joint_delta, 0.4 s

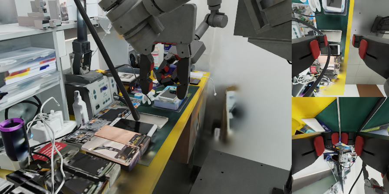R joints 10 80 71 101 100 65 1, 454 -189 22, 30 68 -67, -92 40 -1, 3. L joints -152 -97 158 -111 -70 122 -25, 290 155 132, -1 0 -100, -100 -8 1, 106. Camera -9 860 438, 43 -81 -39, -88 -47 0

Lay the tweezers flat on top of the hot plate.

R504503498500496496506501 L500497502497499500494499
